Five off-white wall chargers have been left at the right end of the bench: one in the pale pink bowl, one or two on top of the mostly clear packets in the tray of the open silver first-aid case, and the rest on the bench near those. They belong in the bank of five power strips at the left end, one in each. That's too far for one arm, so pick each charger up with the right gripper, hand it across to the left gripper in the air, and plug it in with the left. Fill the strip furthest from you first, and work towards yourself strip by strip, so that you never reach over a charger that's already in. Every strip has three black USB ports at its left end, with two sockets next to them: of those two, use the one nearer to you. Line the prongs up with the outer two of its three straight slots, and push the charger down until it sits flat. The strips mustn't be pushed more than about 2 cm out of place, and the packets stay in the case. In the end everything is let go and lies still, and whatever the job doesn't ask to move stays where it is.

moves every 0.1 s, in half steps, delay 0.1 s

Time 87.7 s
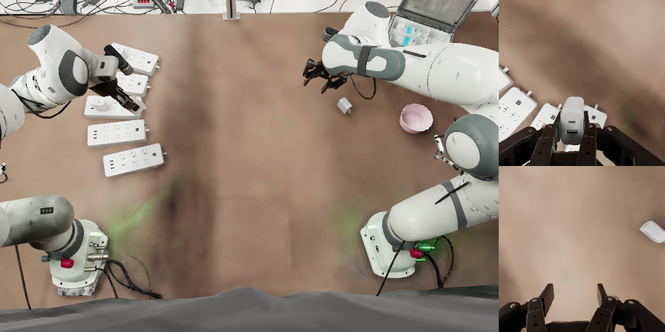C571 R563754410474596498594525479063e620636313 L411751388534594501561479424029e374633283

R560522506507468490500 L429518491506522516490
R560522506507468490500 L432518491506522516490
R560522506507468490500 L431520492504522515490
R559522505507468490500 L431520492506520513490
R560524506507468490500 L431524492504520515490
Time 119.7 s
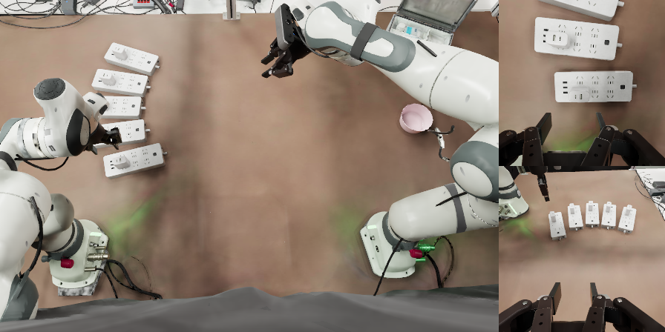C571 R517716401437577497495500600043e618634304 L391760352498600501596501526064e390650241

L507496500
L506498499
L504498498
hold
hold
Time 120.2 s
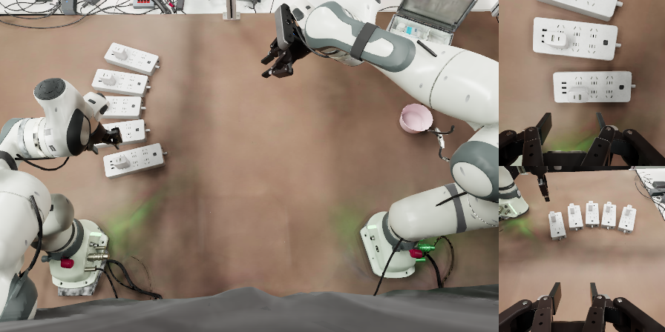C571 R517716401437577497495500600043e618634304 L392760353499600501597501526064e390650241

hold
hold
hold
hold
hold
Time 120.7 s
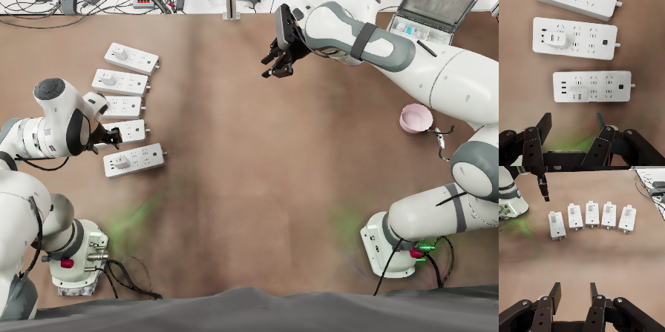C571 R517716401437577497495500600043e618634304 L392760353499600501597501526064e390650241

hold
hold
hold
hold
hold
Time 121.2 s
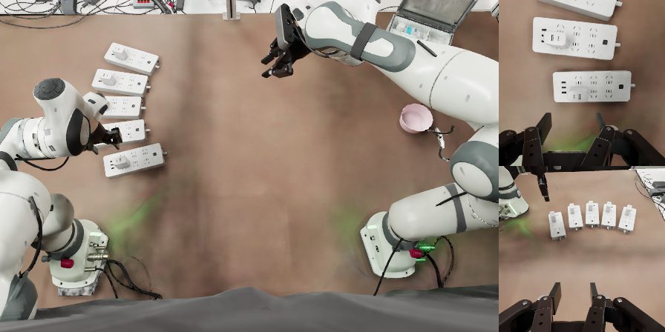C571 R517716401437577497495500600043e618634304 L392760353499600501597501526064e390650241

hold
hold
hold
hold
hold
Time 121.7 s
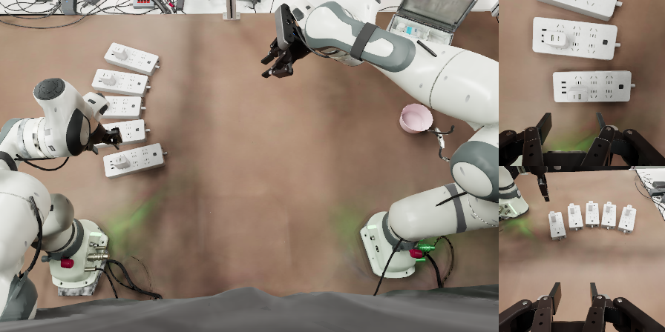C571 R517716401437577497495500600043e618634304 L392760353499600501597501526064e390650241

done
